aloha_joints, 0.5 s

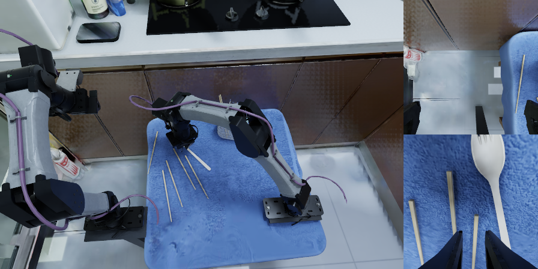R joints 55 134 115 -72 -5 29, 244 67 57, -9 3 -100, 44 -90 -6, 19. L joints 13 74 90 -79 5 11, 274 357 296, 45 1 -89, 1 -100 -1, 90. Camera -186 10 840, 53 -2 -85, -6 -100 -1
[0.219, 1.296, 1.564, -1.374, 0.087, 0.192, 1.00, 0.961, 2.344, 2.000, -1.255, -0.092, 0.505, 0.21]

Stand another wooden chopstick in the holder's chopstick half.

[0.219, 1.296, 1.564, -1.374, 0.087, 0.192, 1.00, 0.969, 2.454, 2.112, -1.404, -0.154, 0.529, 0.22]
